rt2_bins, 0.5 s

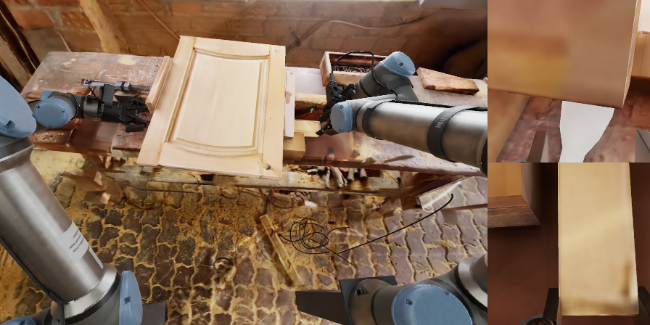R 566 -335 56, 5 38 -93, 99 -13 0, 43. L 646 249 35, 7 -93 -37, -100 -8 0, 52. Camera 76 0 761, 46 -7 -89, -7 -100 4

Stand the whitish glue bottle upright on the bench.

0 124 106 127 128 128 128 249 130 111 121 127 128 128 103
